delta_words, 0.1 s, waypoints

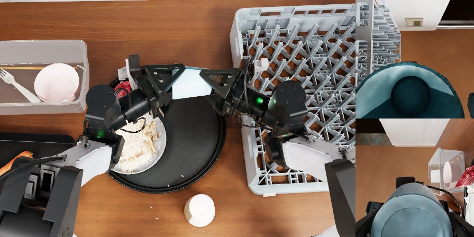R 61 688 354, -88 2 48, 1 100 -2, 62. L 4 681 355, 85 1 53, 0 -100 1, 93. Camera 888, 0 93 36, 100 0 0

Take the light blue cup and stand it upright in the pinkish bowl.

R right 0 tipaway 0 close 4 L left 3 down 4 away 3 tipnear 1 cw 1 open 1
